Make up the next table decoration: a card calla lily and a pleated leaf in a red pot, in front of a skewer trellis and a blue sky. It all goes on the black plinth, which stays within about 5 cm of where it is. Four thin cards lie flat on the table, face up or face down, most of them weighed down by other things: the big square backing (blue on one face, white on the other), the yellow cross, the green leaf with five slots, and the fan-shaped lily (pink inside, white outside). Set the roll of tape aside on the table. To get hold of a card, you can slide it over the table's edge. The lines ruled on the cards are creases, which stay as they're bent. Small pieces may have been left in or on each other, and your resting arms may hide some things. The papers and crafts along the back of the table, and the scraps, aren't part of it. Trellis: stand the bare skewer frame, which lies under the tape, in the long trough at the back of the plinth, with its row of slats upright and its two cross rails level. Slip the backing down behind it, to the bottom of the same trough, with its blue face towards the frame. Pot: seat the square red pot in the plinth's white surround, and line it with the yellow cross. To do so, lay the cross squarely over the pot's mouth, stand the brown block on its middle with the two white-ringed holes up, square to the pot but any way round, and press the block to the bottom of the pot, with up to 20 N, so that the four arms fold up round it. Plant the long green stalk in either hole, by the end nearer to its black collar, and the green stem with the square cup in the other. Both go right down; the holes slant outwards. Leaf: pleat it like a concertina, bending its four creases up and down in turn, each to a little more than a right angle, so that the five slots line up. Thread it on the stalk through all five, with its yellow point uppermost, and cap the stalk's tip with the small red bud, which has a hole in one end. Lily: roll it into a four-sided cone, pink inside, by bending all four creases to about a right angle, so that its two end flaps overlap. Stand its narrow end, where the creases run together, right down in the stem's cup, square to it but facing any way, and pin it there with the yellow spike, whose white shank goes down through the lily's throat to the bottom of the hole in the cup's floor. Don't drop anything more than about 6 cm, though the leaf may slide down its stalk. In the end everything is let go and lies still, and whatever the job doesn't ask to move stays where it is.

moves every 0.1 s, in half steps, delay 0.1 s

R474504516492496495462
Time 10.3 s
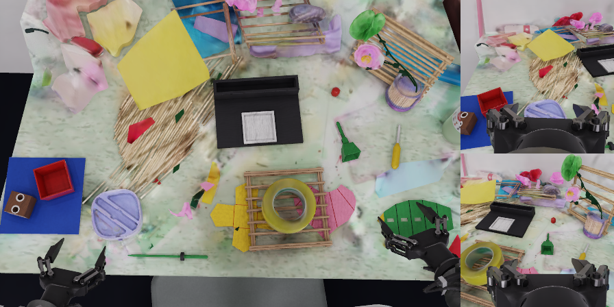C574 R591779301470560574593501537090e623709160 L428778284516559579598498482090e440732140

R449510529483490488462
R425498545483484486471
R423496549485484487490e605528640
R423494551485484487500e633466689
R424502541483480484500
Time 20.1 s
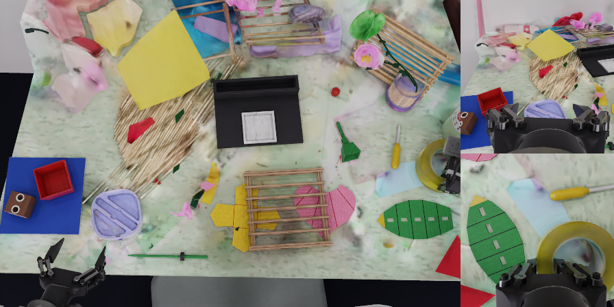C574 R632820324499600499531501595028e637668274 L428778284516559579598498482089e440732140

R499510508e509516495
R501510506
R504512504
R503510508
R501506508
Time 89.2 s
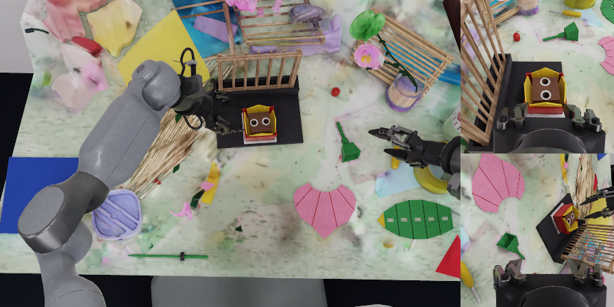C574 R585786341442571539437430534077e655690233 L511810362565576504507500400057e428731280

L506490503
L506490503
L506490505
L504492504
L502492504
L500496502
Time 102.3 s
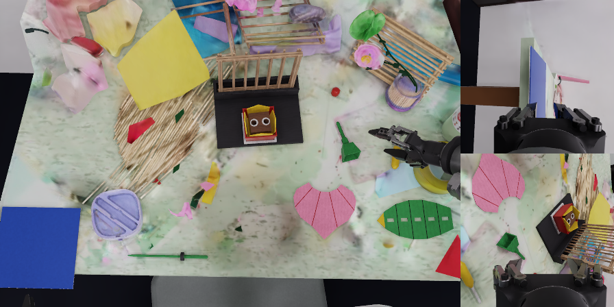C574 R585786341442571539437430534077e655690233 L386824257485515598498401515030e434740149

L495522506514498501500
L499522508512500501500
L500518504508500501500
L500514504506500499500
L499512506508500499500
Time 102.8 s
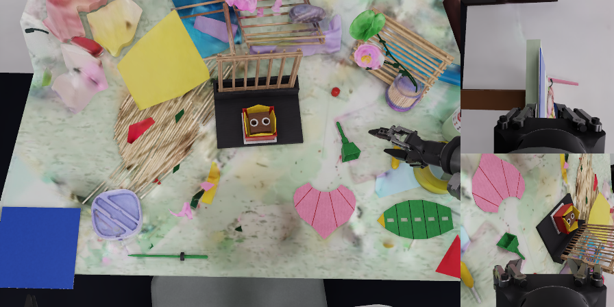C574 R585786341442571539437430534077e655690233 L385827258484506599499400506030e434748156

L499512506508500501500
L497514506508500501500
L500508504
L500504504
hold
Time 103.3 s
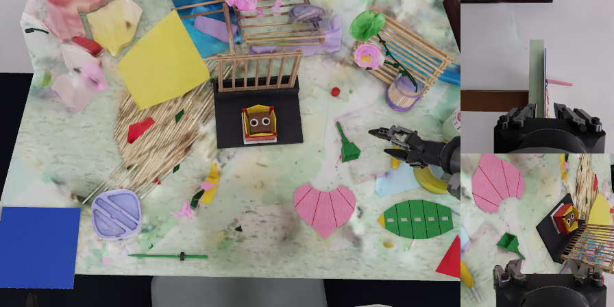C574 R585786341442571539437430534077e655690233 L385830259483500599499400500030e433753162

hold
L502498502
L502498502
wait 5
L497500512
L496500522
L496498526
L496498520
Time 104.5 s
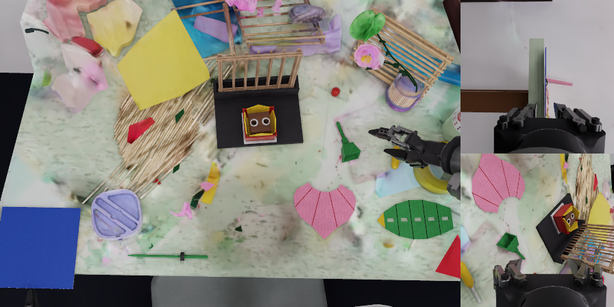C574 R585786341442571539437430534077e655690233 L384830262484500599499400500030e433754163

L497498512
L497500510
L497500510
L497500512
L497500514
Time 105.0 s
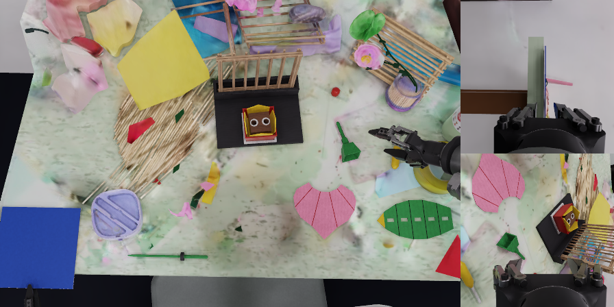C574 R585786341442571539437430534077e655690233 L384830265484500599499400500030e432754164

L497500514
L497498510
L498500504500500500470
L498500502500500500470
L498500500500500500481
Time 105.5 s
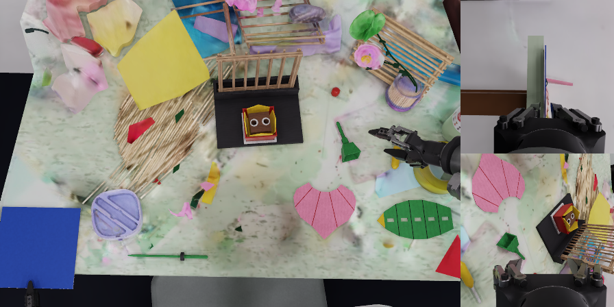C574 R585786341442571539437430534077e655690233 L384830266484500599499400500003e432754165

hold
hold
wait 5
R473502487508498505460 L504470500
R446504477513494509460 L508440503500500498497
R431512459511492511460 L510422503502500496497
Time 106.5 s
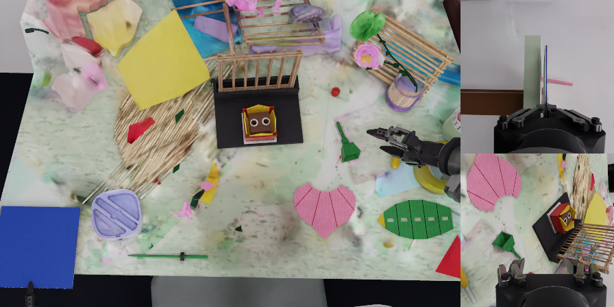C574 R580785340439567542439426528048e655690233 L384825267484501599498400500003e433752161

R460510474505496507471 L510450503
R458508474507494507483 L531466509503500490497
R448504477513494509492 L553472515502500482497
R433510462511492511500 L567462518502500478497
R454510472505494507500 L543472514501500486497
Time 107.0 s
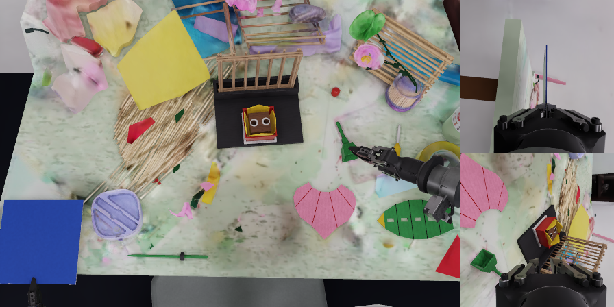C574 R569786335433558546443420519020e655690234 L391815269484501599489401499003e436746153

R454510472505492507500 L545472514503500486497e506480480
R444504475511492509500 L553472517504500480497e504478478
R433510464511492511500 L572470521502504476497
R451510469507494507500 L551476515501502484497
R453510466507494507500 L551476515503502484497
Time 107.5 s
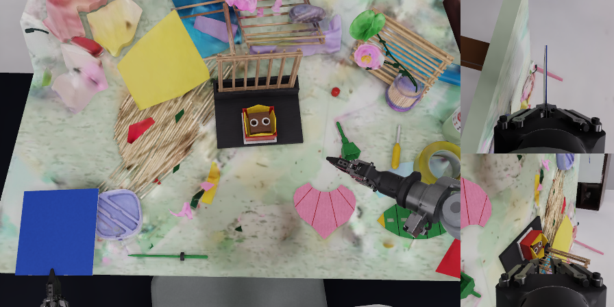C574 R557787329426548547449414508020e654690240 L403808273484501599473404497003e440742147

R447504465511494509500 L559472517504500478497e505482484
R438510454509492511500 L570468521504500476497e504478482
R453510464505494507500 L553478515501502484497
R456510460505494507500 L549476515501502486497
R450504457511496509500 L557474515502502482497
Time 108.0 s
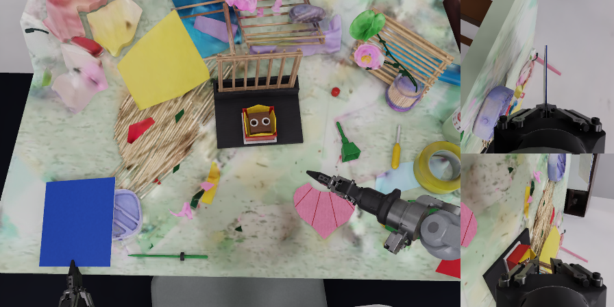C574 R545787322421537550456410497020e652691249 L417802278485501599457410494003e442738144

R443508446511496509500 L570470521504502478497e507488489
R456508456505494507500 L549478515503500486497e495490493
R458506454503496508500 L553480517501502492497
R458500454509500509500 L558476519501502494497
R450504437507498511500 L570472525503504492497
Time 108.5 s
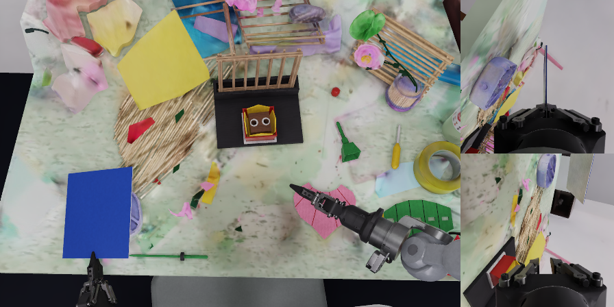C574 R536787314419527552461409488020e649695257 L430796282486500599447415493003e443737143

R462506450503496506500 L549482517503502494497
R471500449501498506500 L546486518502502500497e495506506
R473486447503502508500 L558484525501504506497e493510509
R468484433501502510500 L571476531503506506497
R475490449499502508500 L548482521
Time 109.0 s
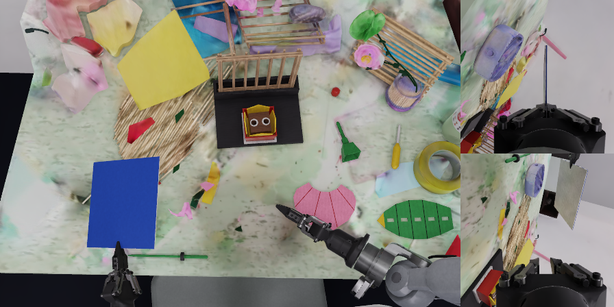C574 R528786302418519554468407483020e646700261 L444792287488499599447415493003e445739143

R476480474493498507500 L550488523501502508497
R476462494489496509500e515490471 L558488527503504516497e492520517
R478448504489498511500e519484464 L569484533503506516497e488524523
R487462507493502507500 L550488523503506510497
R474482516496500504500 L550488523503504510497
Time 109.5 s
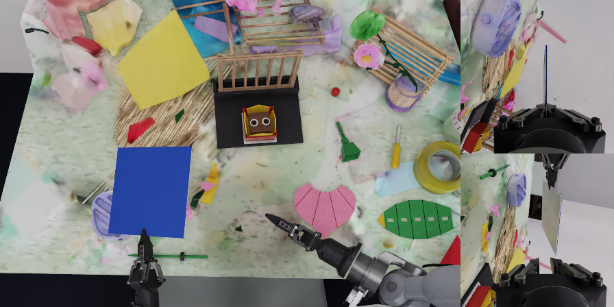C574 R522777297416516552475404490020e647701260 L459788294493496600456410493003e445744147

R459492528 L558488527503504516497
R447490531498496504500 L567488530501504516497e498526524
R458492522 L546490522501502512497e486520523
R479496510 L542488520503506510497
R492500503e503510492 L539492518501504510497
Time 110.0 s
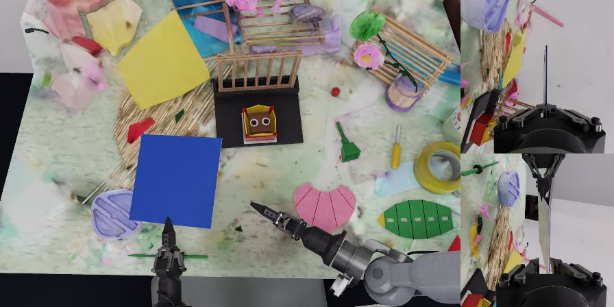C574 R514776303415516550477403492020e644703264 L471786299497493600468406493003e445748152

Re505510486 L535494517501502508497
L529494513501502506497e490514517
R504504500 L523496512499502506497e482512518
L519498510
L515496507502502504497
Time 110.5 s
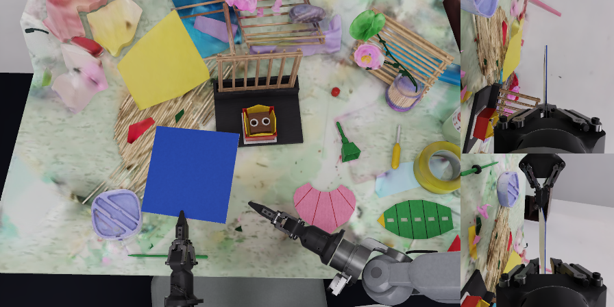C574 R513776303415516550477403492020e645704263 L478785302499493600473404493003e444751155

L511496507
L512498505500500504497
L512498505e485506513
Re505506488 L511496507500500502497e483508514
Re505508486 L511494507
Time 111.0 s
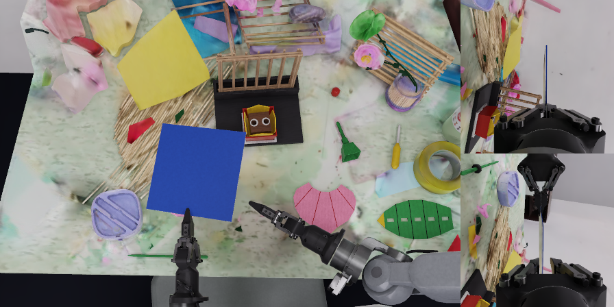C574 R513776303415516550477403492020e645704263 L480785303499493600476403493003e443752157

L506496503
hold
hold
hold
hold
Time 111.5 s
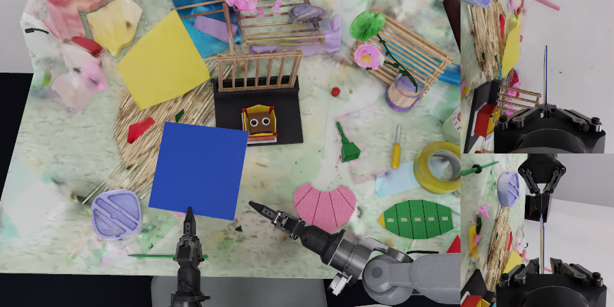C574 R514776303415516550477403492020e645705261 L481784304500493600476403493003e442753158

hold
hold
hold
R483504508
R470508517
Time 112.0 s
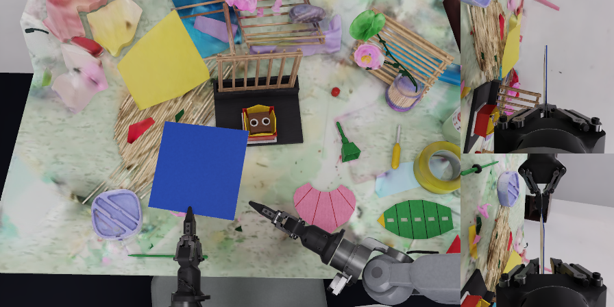C574 R513777304415516550477403492020e645705262 L481784304500493600476403493003e442753158

R473504514500500500500
R475502510
R477502512
R477500512
R485500507e496516500
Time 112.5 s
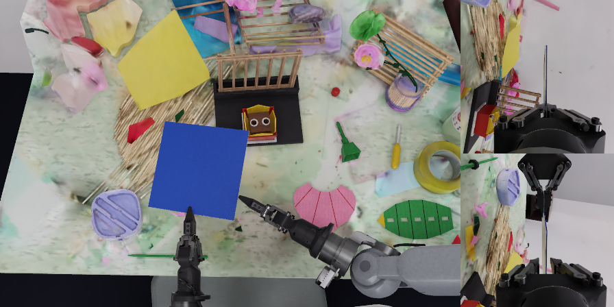C574 R508778307415517550476403492020e642709266 L481784304500493600476403493003e442753158

R487500507e498516496
R489502505
R487502507
R486502505
R485502507
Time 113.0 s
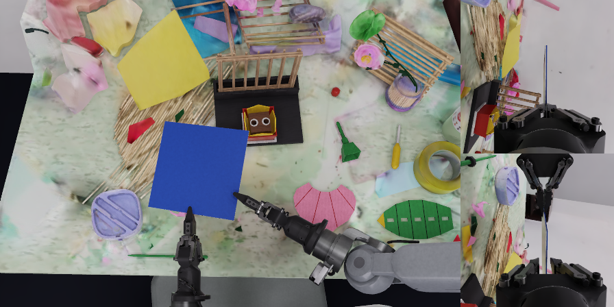C574 R505779309415517550476403492020e641711267 L481784304500493600476403493003e442753158

R487500505
R492498503500500500479e498510496
R496498502500500500479e503508492
R500500500500502500488
hold
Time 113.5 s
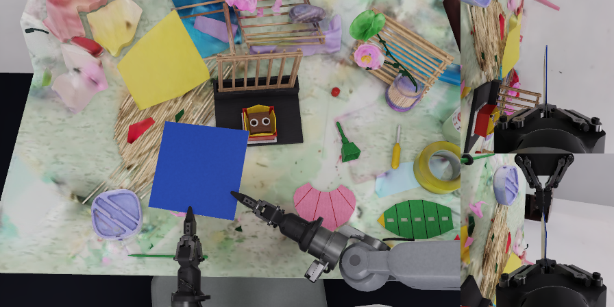C574 R503779310415516550476403492003e640713267 L481784304500493600476403493003e442753158

hold
hold
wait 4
L500500500500500500514
L500500500500500500511
L500500500500500500509
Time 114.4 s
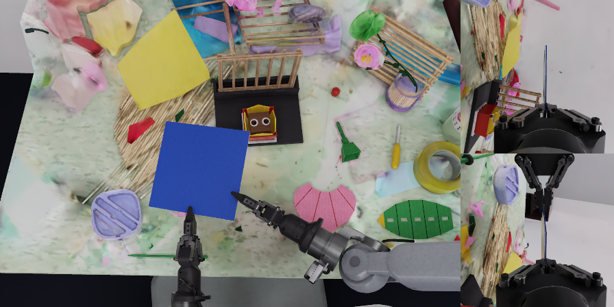C574 R503779310416517551476403492003e640713267 L481784304500493600476403493008e442753157

R498494500
R498494500
R498496500
R498496500
R498496500 L500502480
L499504464
L500506460
L500504478
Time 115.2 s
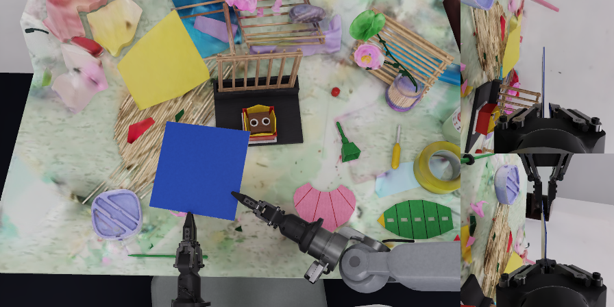C574 R503779310416517551476403492003e640713267 L481784300499493600476403493013e442751155

L502502482
L502500480
L502502478
L501502484
L501502486e486494499
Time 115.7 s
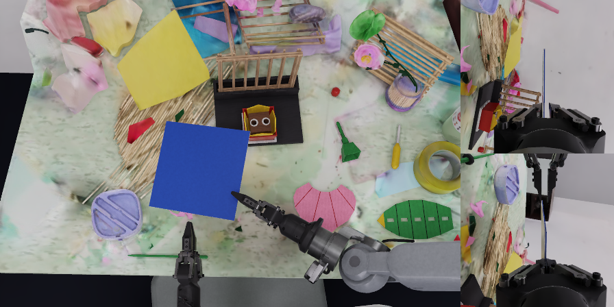C574 R503779310416517551476403492003e640713267 L481785295499493600476403493013e441748152

L503502486e486494501
L503502486
L503504486
L503502488
L503502492
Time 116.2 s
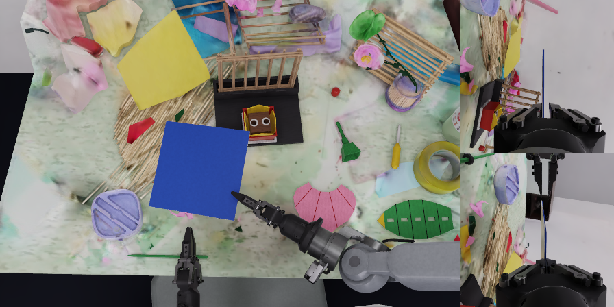C574 R503779310416517551476403492003e640713267 L481785292499492600476403493013e440747152

L502502496
hold
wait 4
R503462528510490497497
R505424557518480496497
R518402590527482492497
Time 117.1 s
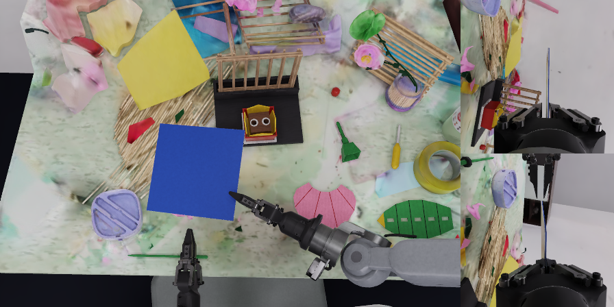C574 R502774311412516546476404488003e641710267 L481785292500493600476403493013e439746151

R519402594527482490497
R520402592527482492497
R520400592529484493497
R518400590527482492497
R516398588527482494497
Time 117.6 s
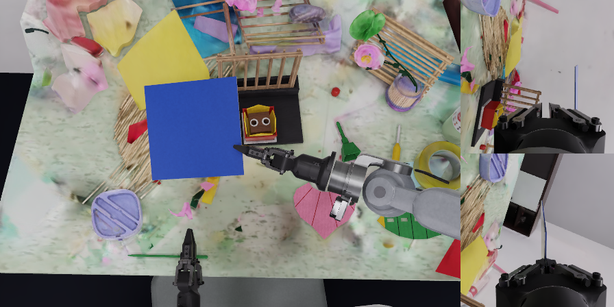C574 R504751329406514530475410464003e644698266 L481785292500493600476403493013e439746151

R516406590529482493497
R511418579527480490497
R511430575527482488497
R511442571529482487497
R512460563530482485497
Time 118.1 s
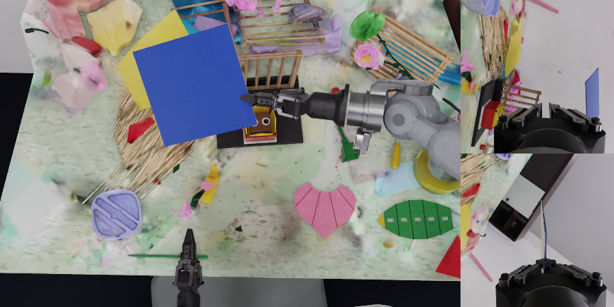C574 R508731348402518513478425437003e640692274 L481785292500493600476403493013e439746151

R512470561530482485497
R513480555528482482497
R513484555528484480497
R513484551530484481497e460460542
R513486551530482481497e458458542
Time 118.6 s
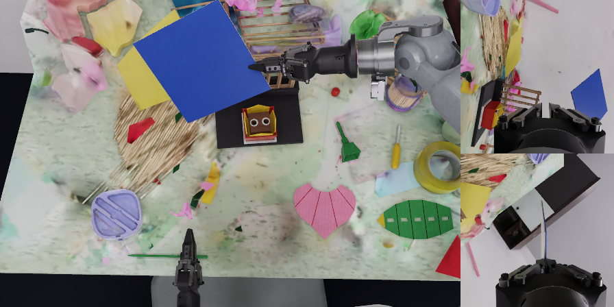C574 R511727359405530504480445419003e633687283 L481785292500493600476403493013e439746151

R513488551530484479497
R511486553530486479497
R511486549530488479497
R511486551530490477497
R512486547530492477497
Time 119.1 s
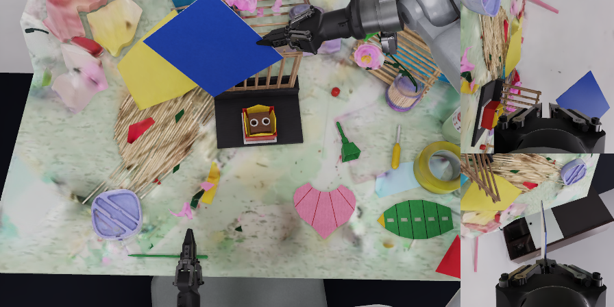C574 R515724372413549501484475405003e623677291 L481785292500493600476403493013e439746151

R512484547532492477497
R512486545530492477497
R512486545530494477497
R512494541530494477497
R514502540532494477497
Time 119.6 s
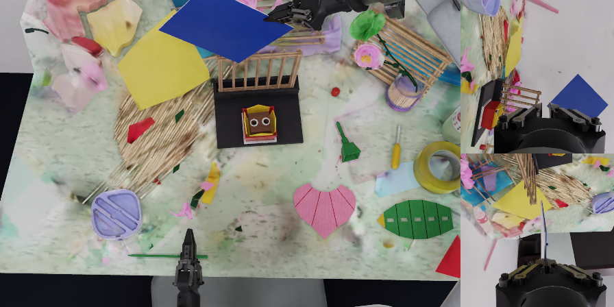C574 R518722381424564510488502401003e617669294 L481785292500493600476403493013e439746151

R515522532532496475497
R514536521530498477497e507474487
R515554509530500477497
R523568508530502477497
R514544497517500488497
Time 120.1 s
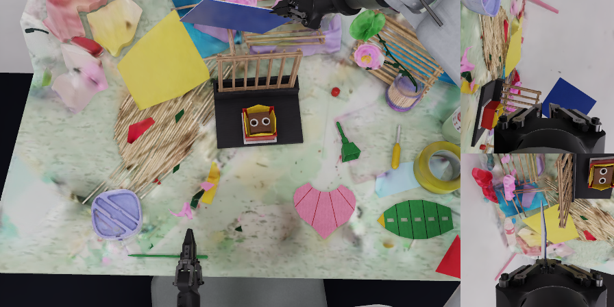C574 R522731388439574529494532406003e618664292 L481785292500493600476403493013e439746151

R514546495515502489497
R518558504526504484497
R513556493517502486497
R513560491515502485497
R518566502524502482497
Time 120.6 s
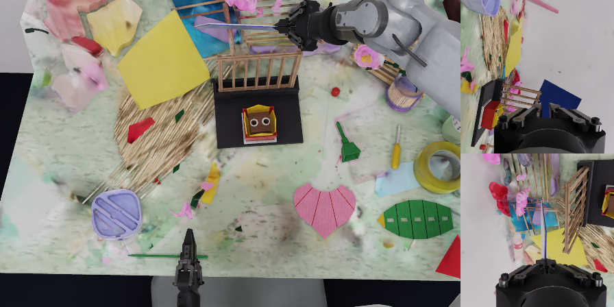C574 R525743389450574546498552414003e621666290 L481785292500493600476403493013e439746151

R513560491515500487497
R513558493509502489497
R518560506511504485497
R512566503499500486497e472496521
R504556504487498489497e459490528
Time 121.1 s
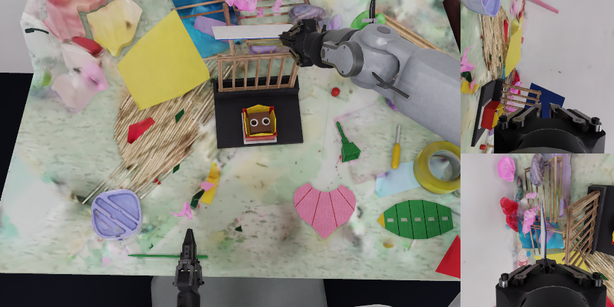C574 R528759388460575553505559419003e619667292 L481785292500493600476403493013e439746151

R504534520477500492497
R500524524470500495497
R501520528466502495497
R498518526466502497497
R494510522480500498497
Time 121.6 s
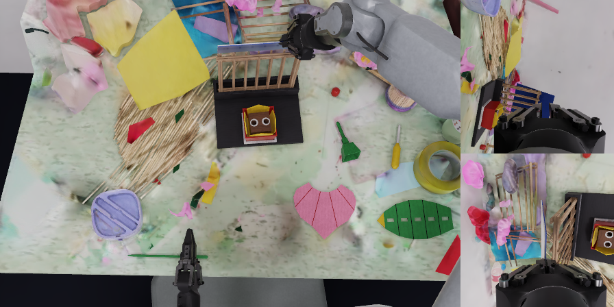C574 R529765392464588529507534406003e606667300 L481785292500493600476403493013e439746151

R497512516480500498497
R497516508476500498497
R499516516478502498497
R497516510478500498497
R499518508478500498497
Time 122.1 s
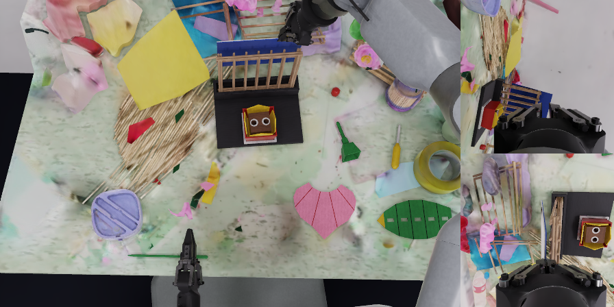C574 R529768393465593511508515401003e591672307 L481785292500493600476403493013e439746151

R497518508478502498497
R497516506484502499497
R495512508494500499497
R498506504
R500504502
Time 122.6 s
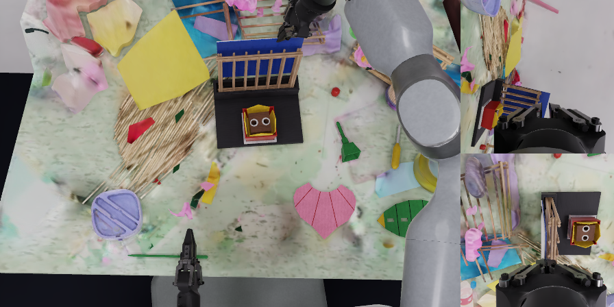C574 R528770394466594501508503400003e579680311 L481785292500493600476403493013e439746151

hold
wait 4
R498508496496500500497
R499514492492500499497
R497516492492500499497
R498512496
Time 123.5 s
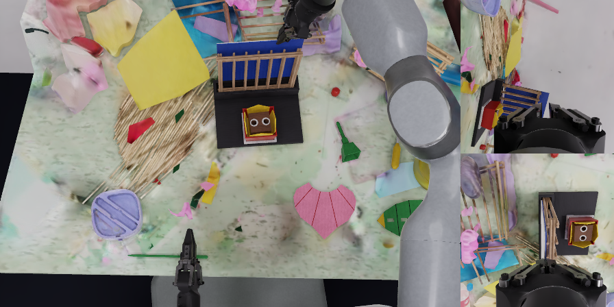C574 R528771394466594497508500400003e576682311 L481785292500493600476403493013e439746151

R498510498
R500508498
R500510498
R500510500
R500510500
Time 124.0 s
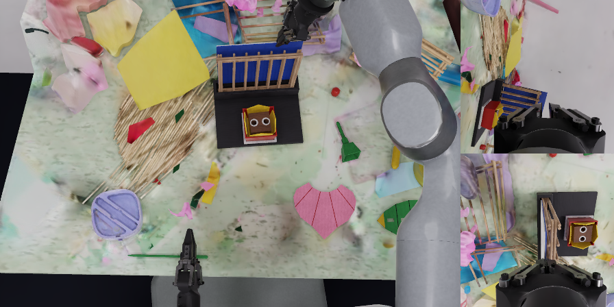C574 R528774393466594497508499400003e574685311 L481785292500493600476403493013e439746151

R498510498
R498508498
R498506500
hold
Re506492499
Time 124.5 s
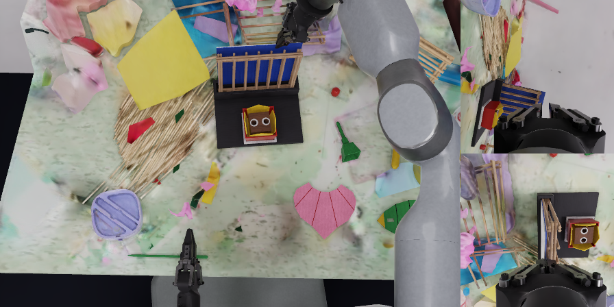C574 R528775394467594497508499400003e574686312 L481785292500493600476403493013e439746151

Re508490499
Re508490499
Re508490499
Re508492499
Re510492499
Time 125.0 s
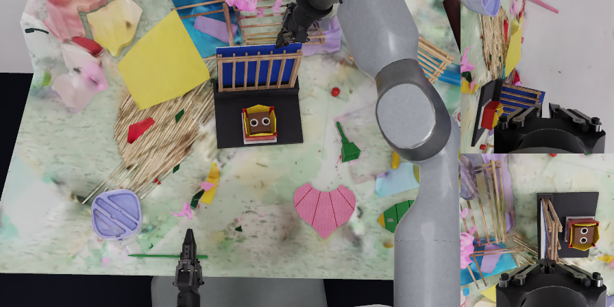C574 R528776393467594496508499400003e573686312 L481785292500493600476403493013e439746151

R500508500e506498499
R500516500e504504500
R502522500e502506500
R500520500e502506500
R500514500e504502500
